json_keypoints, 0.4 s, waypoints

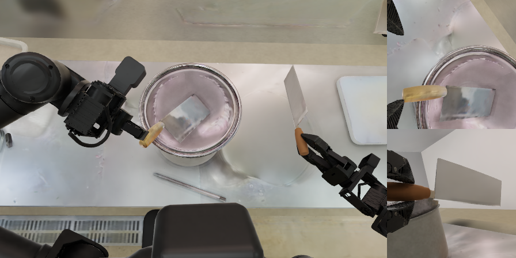R 352 -336 338, 74 66 -12, -22 7 -97, 29. L 375 193 419, 29 -2 -96, -54 -83 -15, 95. Camera 130 21 1055, 33 -2 -94, 1 -100 3
{"right": {"points": [263.2, -414.9, 352.3, 357.5, -337.4, 362.0, 346.9, -334.0, 314.3]}, "left": {"points": [340.2, 194.4, 533.5, 344.1, 144.9, 410.1, 405.5, 240.2, 427.0]}}

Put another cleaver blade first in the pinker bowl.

{"right": {"points": [300.8, -282.8, 429.0, 327.1, -165.6, 437.7, 326.7, -165.8, 417.7]}, "left": {"points": [340.2, 194.3, 533.5, 344.1, 144.8, 410.2, 405.4, 240.1, 427.0]}}
